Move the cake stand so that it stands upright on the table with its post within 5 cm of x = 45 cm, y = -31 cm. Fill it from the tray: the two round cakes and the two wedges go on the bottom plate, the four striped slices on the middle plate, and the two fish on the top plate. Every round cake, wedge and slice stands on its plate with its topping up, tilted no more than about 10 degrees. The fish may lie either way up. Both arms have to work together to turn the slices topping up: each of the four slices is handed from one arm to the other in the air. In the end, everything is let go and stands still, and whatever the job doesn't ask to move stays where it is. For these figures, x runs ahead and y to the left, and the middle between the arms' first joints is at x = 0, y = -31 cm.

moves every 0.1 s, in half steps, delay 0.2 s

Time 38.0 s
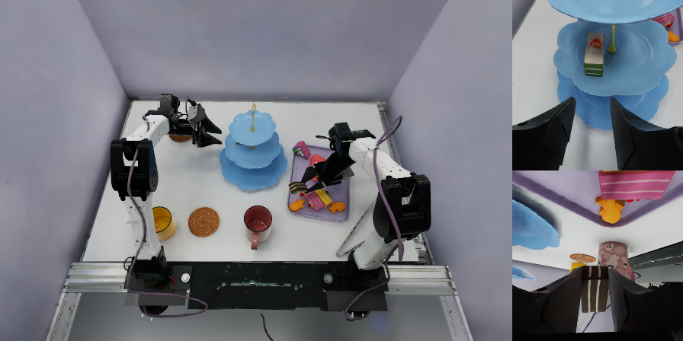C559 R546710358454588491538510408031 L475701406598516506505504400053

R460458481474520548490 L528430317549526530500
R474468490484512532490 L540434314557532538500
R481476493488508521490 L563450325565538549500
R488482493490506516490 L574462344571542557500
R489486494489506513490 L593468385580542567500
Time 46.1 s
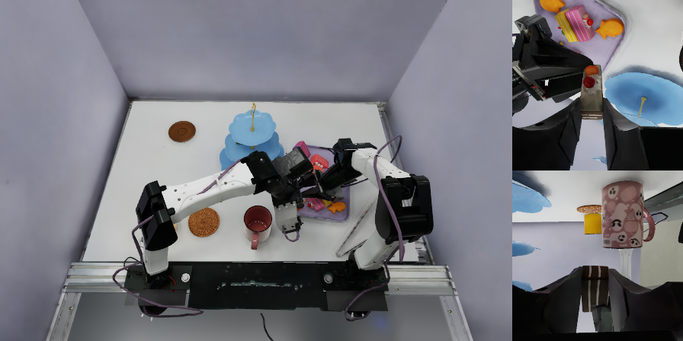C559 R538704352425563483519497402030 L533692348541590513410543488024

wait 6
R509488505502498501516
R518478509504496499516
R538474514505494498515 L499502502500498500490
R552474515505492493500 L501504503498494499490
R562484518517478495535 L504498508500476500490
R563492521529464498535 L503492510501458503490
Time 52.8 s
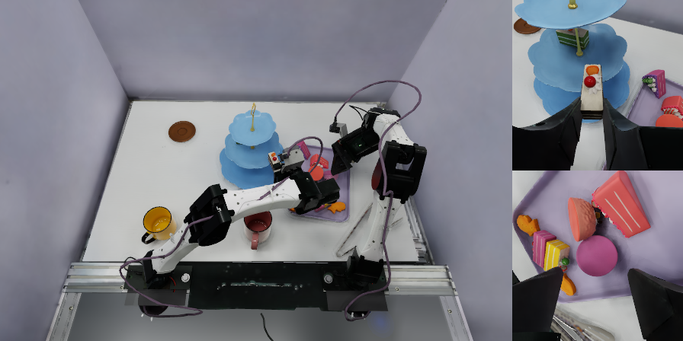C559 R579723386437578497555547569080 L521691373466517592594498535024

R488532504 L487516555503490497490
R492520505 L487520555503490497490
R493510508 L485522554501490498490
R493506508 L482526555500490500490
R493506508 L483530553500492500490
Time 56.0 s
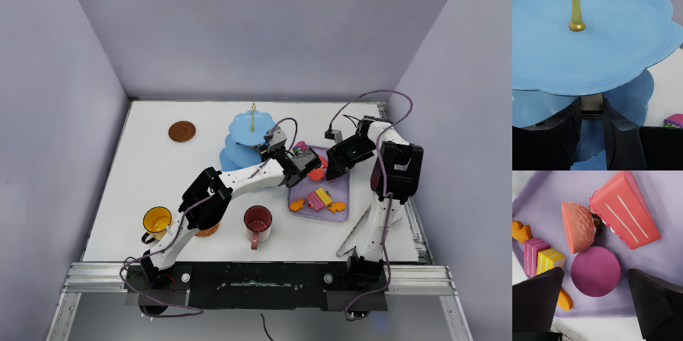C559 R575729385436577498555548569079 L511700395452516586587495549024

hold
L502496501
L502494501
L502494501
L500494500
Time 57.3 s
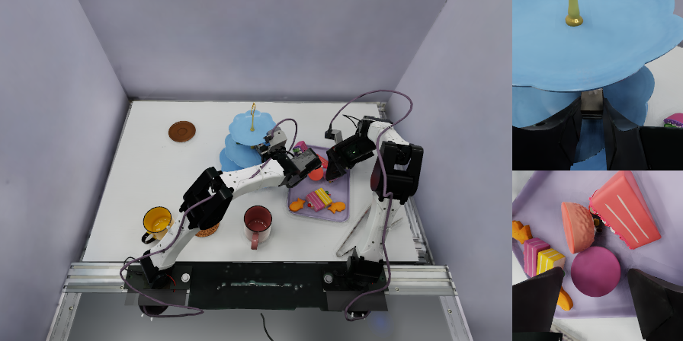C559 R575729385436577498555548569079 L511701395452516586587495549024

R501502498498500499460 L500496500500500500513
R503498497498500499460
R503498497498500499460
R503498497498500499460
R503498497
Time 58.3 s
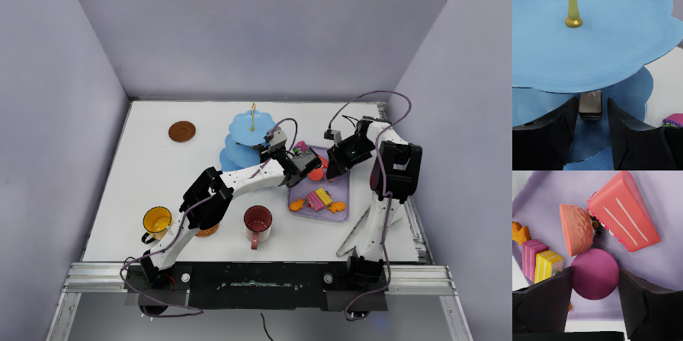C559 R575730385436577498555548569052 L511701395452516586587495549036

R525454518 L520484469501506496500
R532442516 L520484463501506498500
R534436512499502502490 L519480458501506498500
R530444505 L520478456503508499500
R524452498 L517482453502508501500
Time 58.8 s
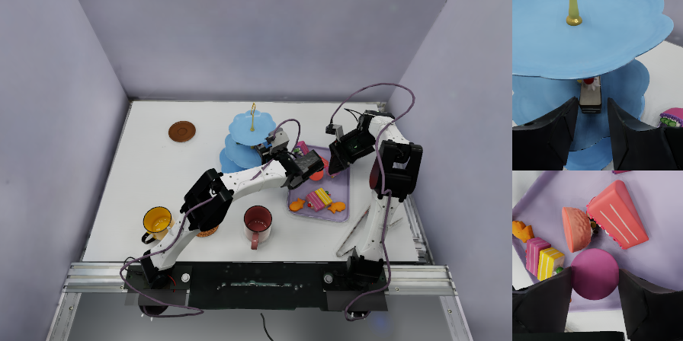C559 R577725389436577498554547570052 L513699392454517587588495547036

R512468491 L519482447502508501500
R507476492 L519478441502510501500
R513484492499498496490 L519476435500512500500
R522488493502494490490 L518480432498514499500
R542472473511478481490 L511476434486518493540
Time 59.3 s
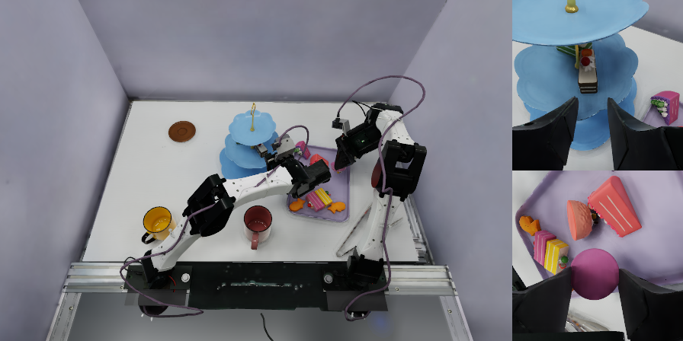C559 R581719389436577496554549569052 L518697385459517590590494542036

R556454452520464473490 L506474436475522487540
R563440419533438461490 L504464437456534475540
R565424392544418450490 L509454439443546464518
R537412369554404445490 L516452431429564455514
R512412366561396443490 L525452426418576449505
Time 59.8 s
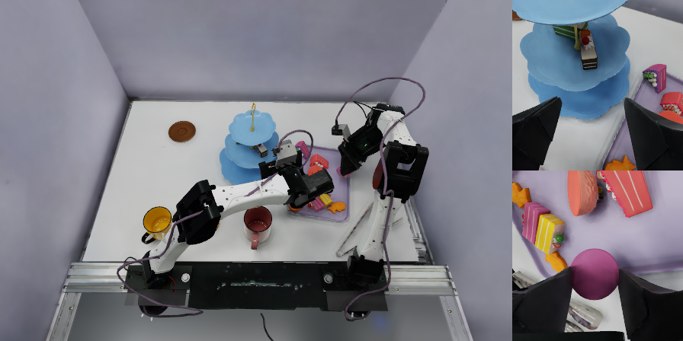C559 R586719381446584488544540580052 L520692373472531591595493531083

R472428365562398446490 L530462422413586447500
R451440372561402450490 L537476416408594448500
R440450385556418457490 L542490409406602449500
R433456397554432462490 L542492400406606449500
R435462410548446468490 L539478397406608447500
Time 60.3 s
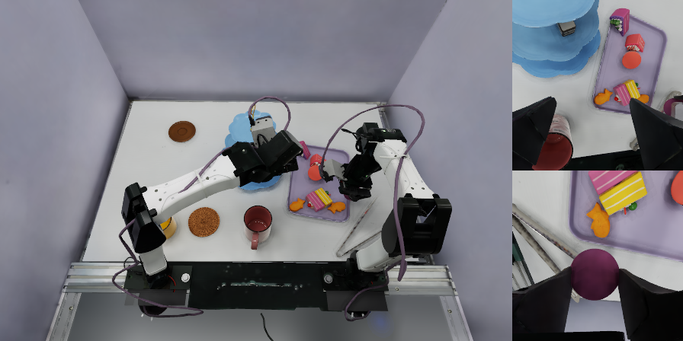C559 R581705350479598494492504600052 L519678365522569569594467503092

R439468416540456472490 L537456397409608441500
R445466433539468476490 L539460404414600443500
R450468444538476478490 L535472409421590448500
R439456463545476482490 L535490415436570460500
R425442479551474489490 L536494424452552468500
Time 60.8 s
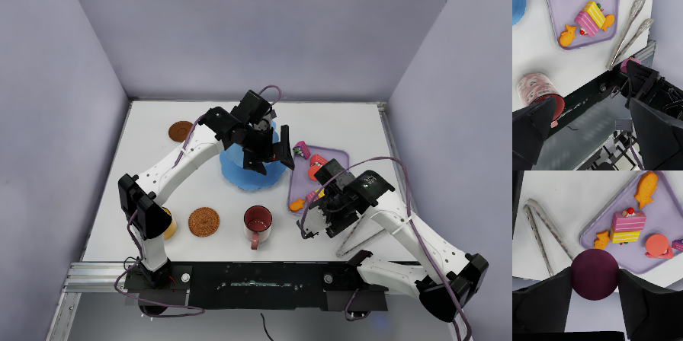C559 R563698331493599514444484581052 L523674357565575508575436483092

R400428511563462495490 L533494439470534476500
R377418540571452502490 L531494456482522481500
R391422578573452505490 L524494468488516485500
R406424602568454507490 L521498476491512488500
R436432596554464509490 L518502481493510491500
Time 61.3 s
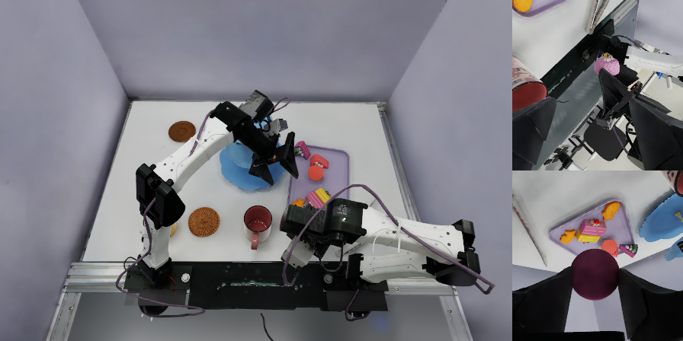C559 R545691325495593537417476550052 L527674350572565477563424483092

R458444581544472507490 L516502485493510491500
R475458551531482507490 L516502485493510491500
R484468532523490508490 L516502485493510491500
R493472521517498511490 L516504486495508492500
R498474518515502512490 L512506491496506494500
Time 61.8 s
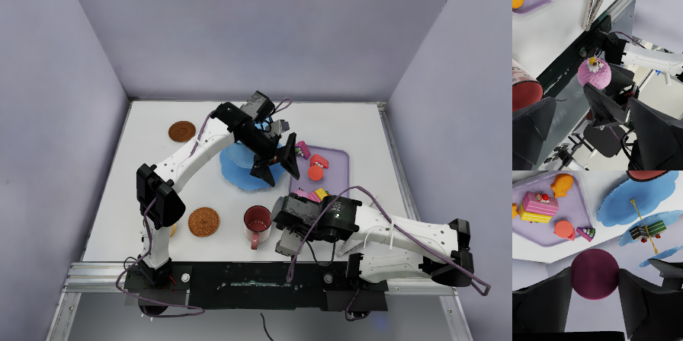C559 R535686336487583554408469525052 L528673348573564475561423483092

R500474517514504514490 L506508496
R503476516512506513490 L500508500
R502478513510504512490 L497506501
R501484509507504509490 L497506501
R500494506505502504490
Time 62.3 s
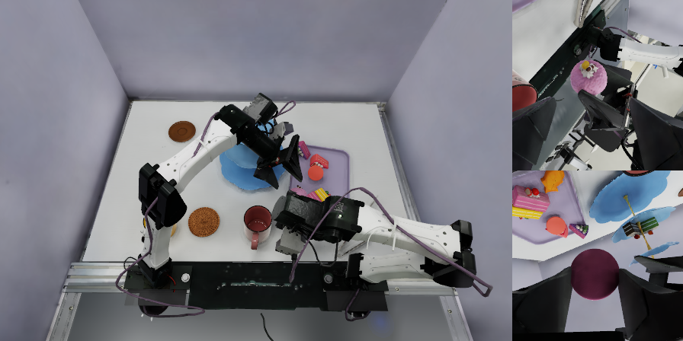C559 R534684338483580557408466521052 L530674347575560471558420483092

hold
hold
hold
hold
L503500499504502501500
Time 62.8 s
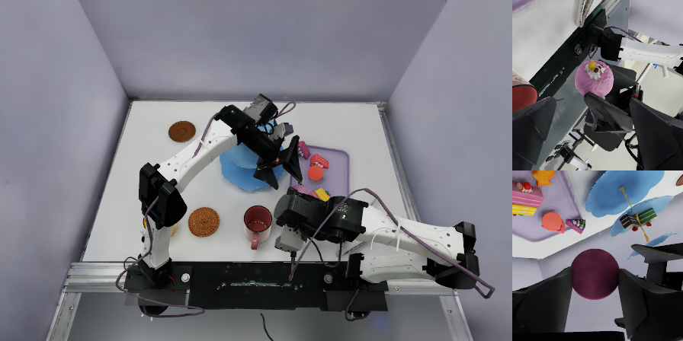C559 R535682339481578560410462521052 L530674347574560471558420483092

L503502497506504500500
L510504495511508500500
L515506493515512499500
L522508493515512499500
L525508496518510498500
L524506498516506497500
L525506503516502497500
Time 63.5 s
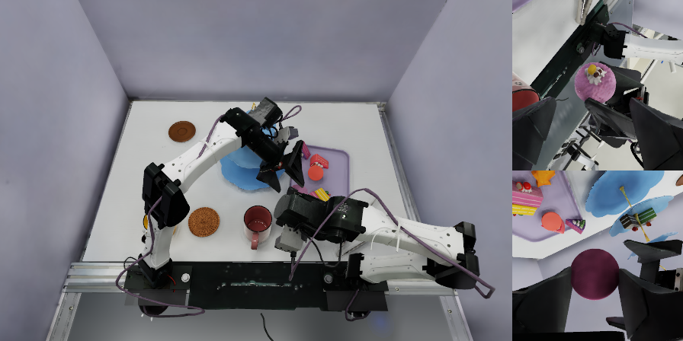C559 R535682339481578560410462521052 L532677344573561468556421477092

L526508505513500498500
L524514504511498500500
L519516505506496502500
L514516507503496503500
L510512508503494503500
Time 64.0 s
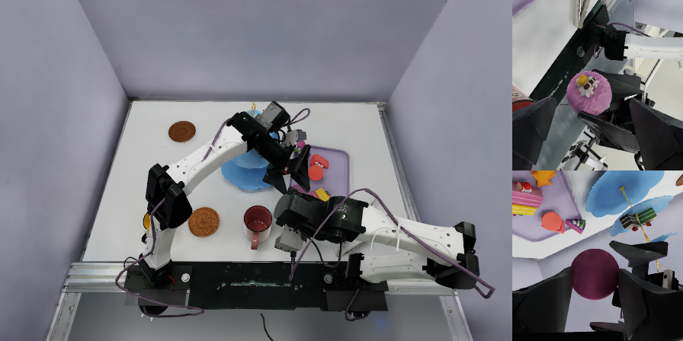C559 R535682339481578560410462521052 L536678342573561468553421470092

L507508511503494503500
L505506508503494503500
L504504508503494503500
L502504507502494505500
L502502505501494504500
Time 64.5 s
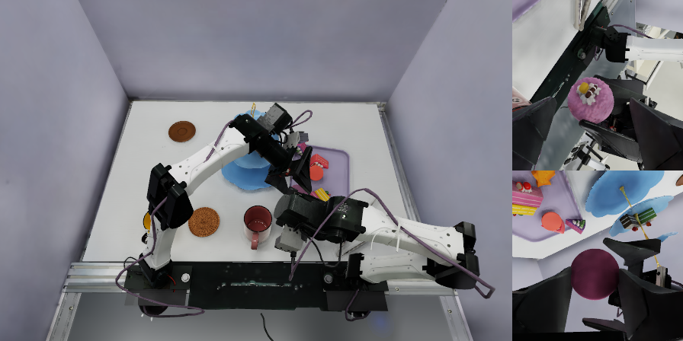C559 R535682339481578560410462521052 L537679342573561468553421470092

L501502504
hold
hold
hold
hold
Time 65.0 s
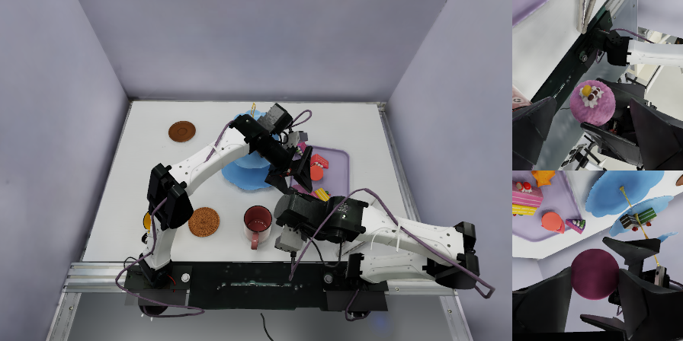C559 R535682339481578560410462521052 L537680343572562471555422471092

L500498500501502498460
L500498500501502498460
L500498500501502498460
L500498500501500498460
L500498500501500498460
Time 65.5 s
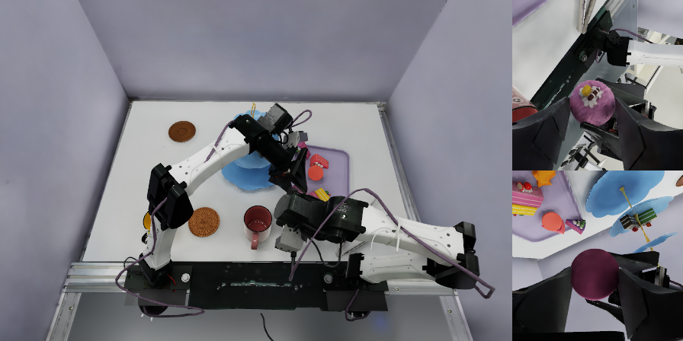C559 R535682339482578560410463521052 L537680343572562471555422471054

L500498500501500498460
L500498500501500498460
L501498498501500498460
hold
hold
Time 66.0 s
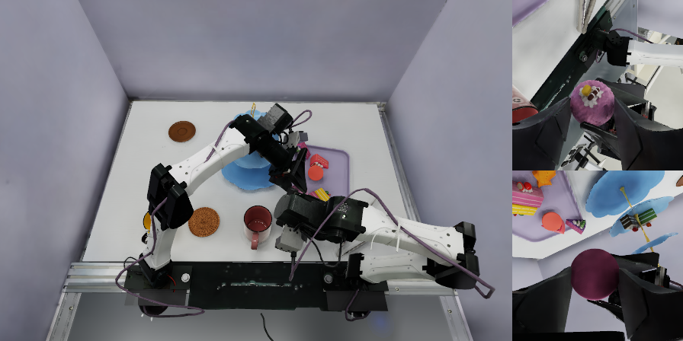C559 R535682339482578560410463521052 L538680343572562470555422471051

hold
L498496499
L498496499
R498496499 L496496499
R499480491501502504516 L496496501
R499466480500502506516 L497496501
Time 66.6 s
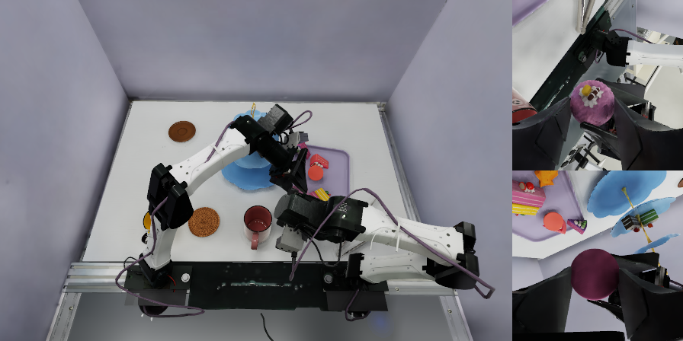C559 R535682339482579559409464521052 L538680343573562470555421471051

R505450470500502506515 L494494498
R512438462 L493492495503502499490
R520454475502514511517 L463482502516504491490
R523470489505524521517 L435472508529506485490
R532500524507548539512 L388480509545512476490
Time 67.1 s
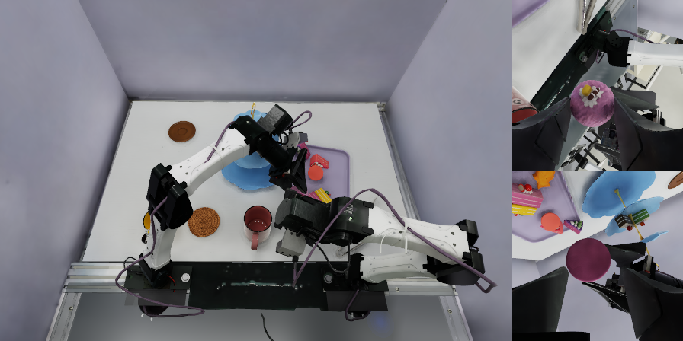C559 R534677334478579558410461520069 L537681343573562470555422471051

R540518548511568557500 L362484518557516467490
R556534574516590574500 L334516523563522467490
R572528596522612587500 L326542511563530474490
R549520594528610604500 L343558528566536471490
R524518587529604613500 L354568556571536468490
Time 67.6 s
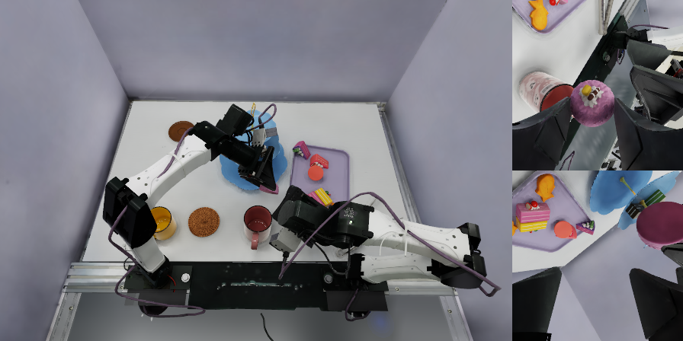C559 R539683339480574565429443542084 L513680346579559486546427449051

R519524588531604615500 L368578576568534465490
R519524588532604616500 L379588582562534463490
R519528588532604616500 L397576603567536461490
R521534588532602616500 L411568623570534459490
R526532588534604617500 L426562635569532457490
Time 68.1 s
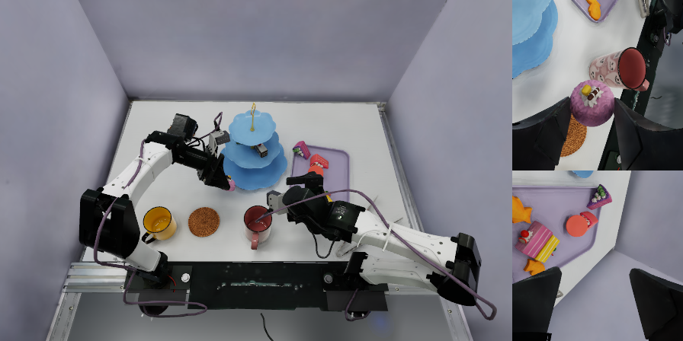C559 R548693354493556583501417556084 L483695359585553499531448420051

R526532588538604618500 L438546648571528456490
R522520593540604619500 L454534649568524454490
R518512598543604622500 L466534641561520456490
R521514595541602617500 L484526620548516462490
R522516593540602612500 L497518601538514465490
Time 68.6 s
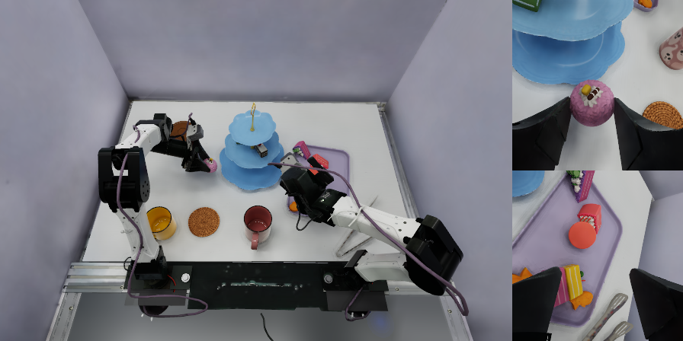C559 R555705369519548586572434521084 L466712387592538503511480403051

R522528580537590598500 L505504574525510471490
R522542570531578586500 L505496557516506474490
R515540546525554560500 L504496525501502479490
R505530534522534540500 L504498508492498480490
R492508527520518526500 L502496494487496483490
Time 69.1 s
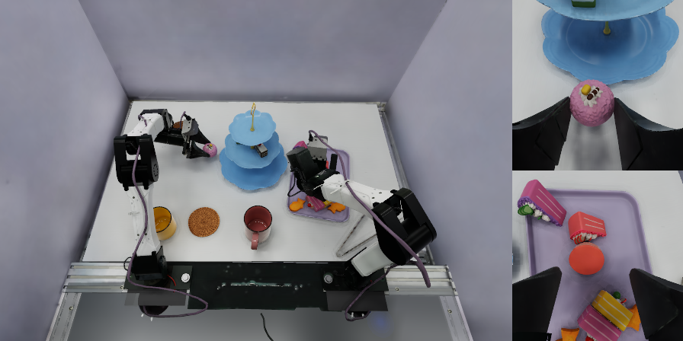C559 R563715382540552576592480466084 L464719407596528502500506400051

R491500520515510516500 L502494494485496484490
R495500513511506510500 L501494496485494484490
R497500508508504507500 L501494496485494484490
R498500506506504506500 L501494498486494484490
R499500504504504506500 L501494498486494486490
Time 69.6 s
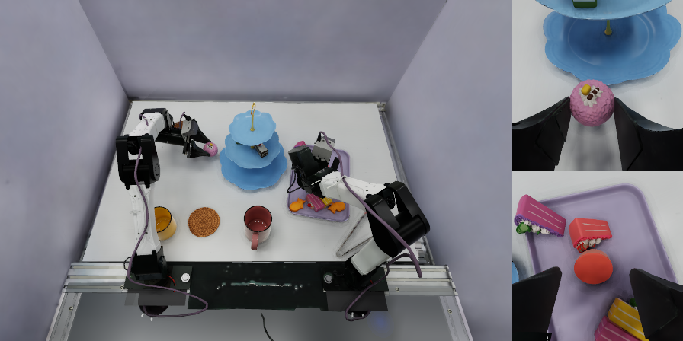C559 R563718385541552575589493455084 L464719407596527501498508400051

R499500504505504504500 L499494497486496486490
L499494497489496490490
L501492498494498494490
L502492494
L504494495
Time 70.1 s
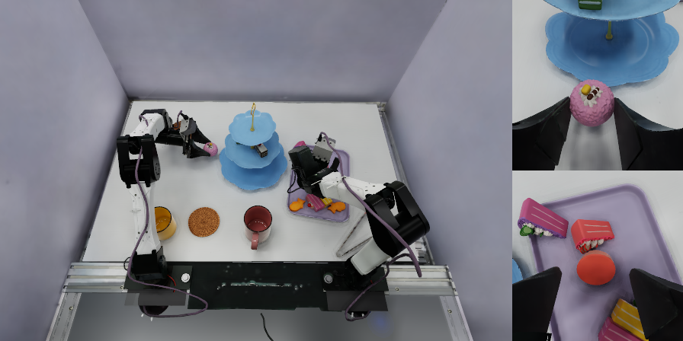C559 R563718386541551576589496454084 L464719407598521502501503400051

L503496497
L501498496
hold
hold
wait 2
L502496501
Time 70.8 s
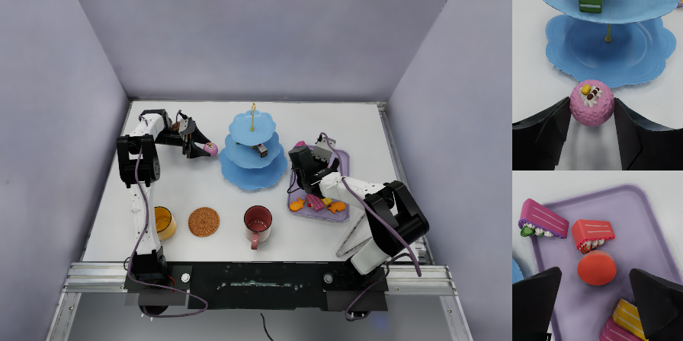C559 R562718386541551576589497454084 L464719407598520502502501400051

L502496501
L502494501
L499494502
L499496504
hold
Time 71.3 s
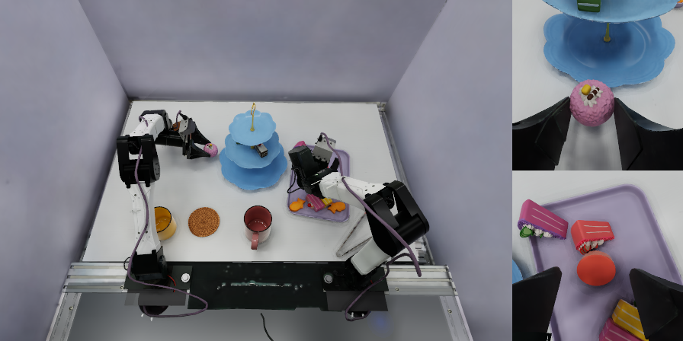C559 R563718386541551576589497454084 L464719406598520502502500400051

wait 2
R499504502 L506502500499502502490
R498508506 L513506498497504501490
R502518507 L530506498497508501490
R504526508499502497500 L543504499497512501490
R505532510 L553506500497514501490
R505536510 L555514496493514502490
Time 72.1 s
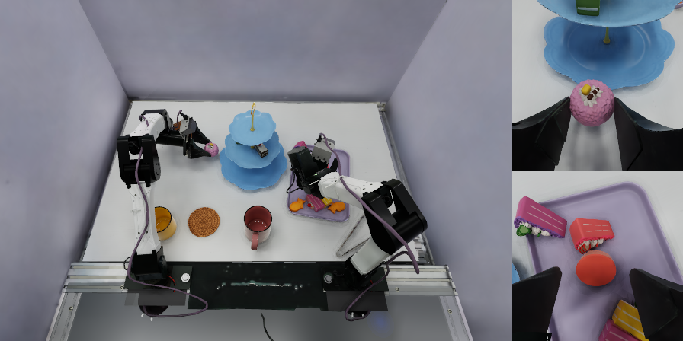C559 R563720386542551575588496453084 L465718407598520501500502400051

R504532512 L550534492487512502490
R502528513 L546548491482510502490
R498516516 L544556490482510502490
R497512514 L546556489482508502490
R498504512 L545560487482508502490
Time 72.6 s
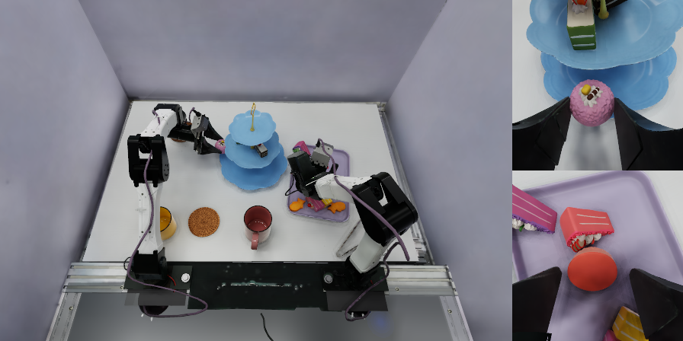C559 R564728387544552573588493452084 L476715407598520493491507401051

R497500509 L542564483482506502490
R495496507 L536570483480504501490
R496496505 L531574484480504501490
R496498505 L522566493485500501490
R497498503 L514562497485500501490
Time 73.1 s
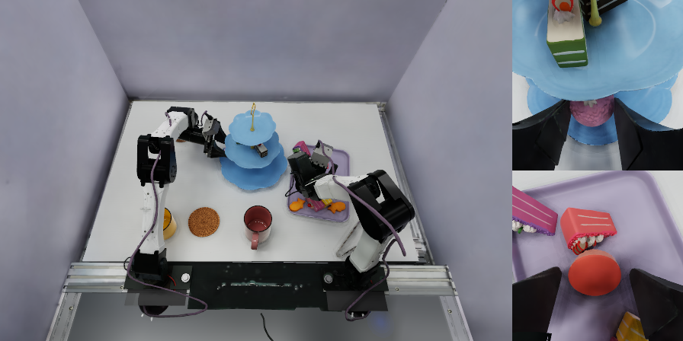C559 R564729388544551574588495452084 L485719405597521486485505401051

R497498503 L508560496485498501490
L505552498487498502490
L504538501491498501490
L502526501494500500490
L503522499494500500490
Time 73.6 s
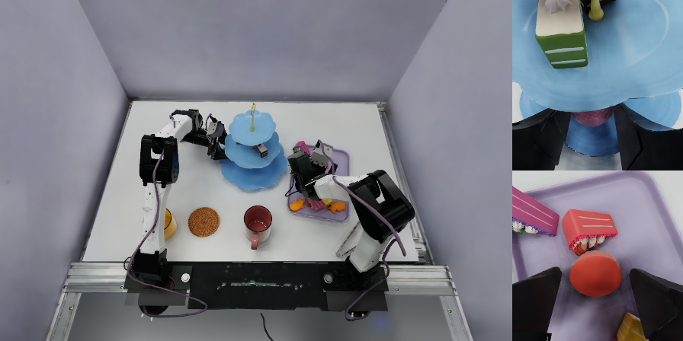C559 R564729388544550575588495452084 L487723405597521486485505401051

L503522497492500499490
L503522497492500499490
L501522496492500499490
L501522498492500499490
L501522496492500499490
L501522496492500499490
L501520496492500499490
L501514496
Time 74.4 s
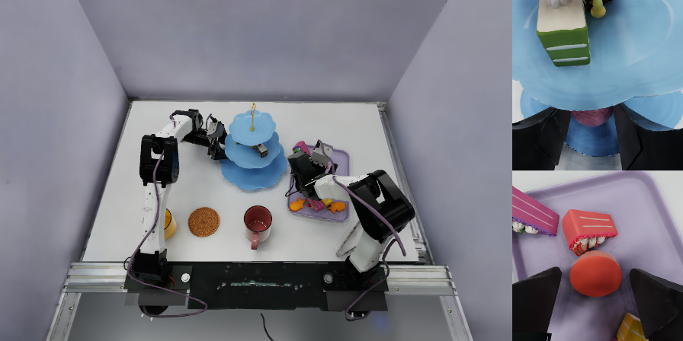C559 R564729388543550575588495452084 L487724406597521486485504401051

hold
L502494501
L501492503
L501492503
L502496501
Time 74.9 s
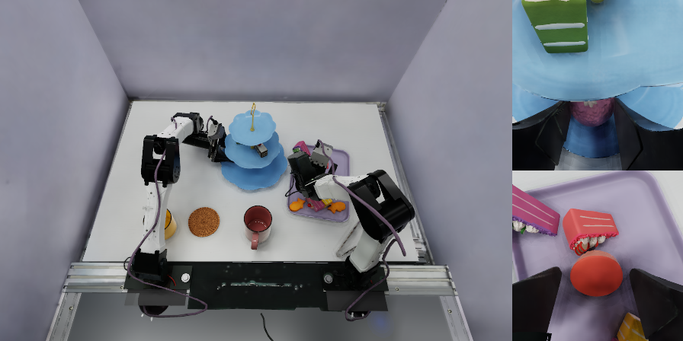C559 R564729388543551575588495453084 L487727405597521485485501401051

hold
hold
R500500500500500500460 L502498501500500500517
R500500500500500500460 L500498500500500500517
R500500500500500500460 L500500500500500500516
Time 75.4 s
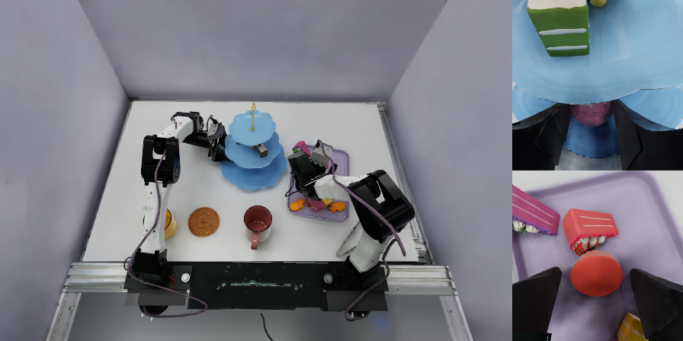C559 R564729388543551575588495453079 L487726405597520485485501401051

R500500500500500500460
R500500500500500500460
R500500500500500500460
hold
L498498499
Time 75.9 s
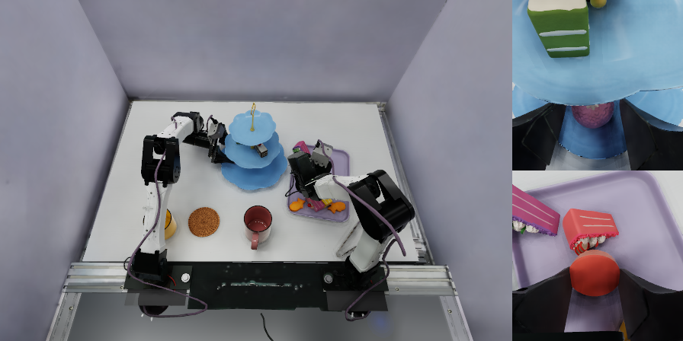C559 R564729388543551575588495453053 L487726405597520485485501401067

L497498497
R501498498 L487490502502498501500
R501496496 L478484507504496501500
R495466502502500501490 L472480507
R487438506507500505490 L468476507502494501500
R482412502509500505490 L458474510502494501500
R477390500512500507490 L452478508502492501500
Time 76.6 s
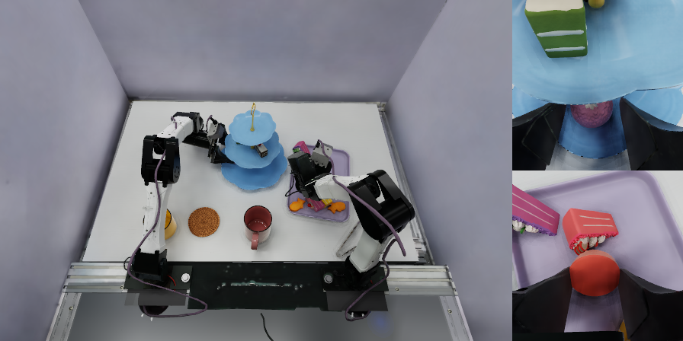C559 R564729388543551574588494453053 L487725405597520485485501401067

R466374488517496511490 L450478509502492501500
R458374474522492510490 L447486504499492502500
R447374451531484515490 L441484504499492502500
R440372438541476521490 L435484504501490504500
R431366422553468530490 L428484493492488505500
